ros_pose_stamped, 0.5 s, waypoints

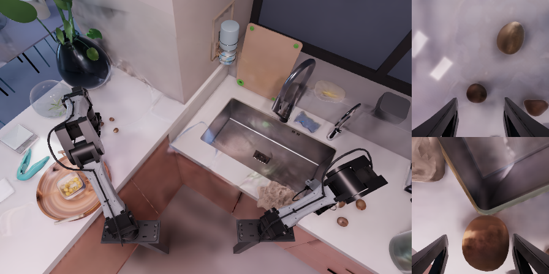R 119 -525 -108, -2 2 -100, 49 -87 -2, 69. L 416 463 31, -3 14 -99, 99 15 -1, 48. Camera -135 -20 968, 49 -1 -87, -1 -100 1
right_pose: {position: {x: 0.1193, y: -0.5249, z: -0.1077}, orientation: {x: -0.967, y: -0.255, z: 0.005, w: 0.010}}
right_gripper: {position: 0.0686}
left_pose: {position: {x: 0.4159, y: 0.4629, z: 0.0311}, orientation: {x: -0.650, y: -0.756, z: -0.044, w: 0.055}}
left_gripper: {position: 0.0476}

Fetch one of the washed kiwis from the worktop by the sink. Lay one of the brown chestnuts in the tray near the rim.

right_pose: {position: {x: 0.1205, y: -0.5273, z: -0.1217}, orientation: {x: -0.967, y: -0.255, z: 0.007, w: 0.002}}
right_gripper: {position: 0.0676}
left_pose: {position: {x: 0.4126, y: 0.4650, z: 0.0145}, orientation: {x: -0.651, y: -0.756, z: -0.039, w: 0.054}}
left_gripper: {position: 0.0484}
